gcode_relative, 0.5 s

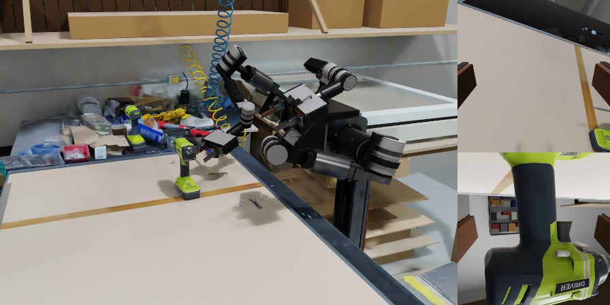R 569 -1 125, 87 39 -31, -41 91 1, 74. L 462 442 388, 93 1 -36, 12 -95 30, 74. Camera 1035 1612 757, -32 -88 -34, -94 35 0

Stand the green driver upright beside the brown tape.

M2
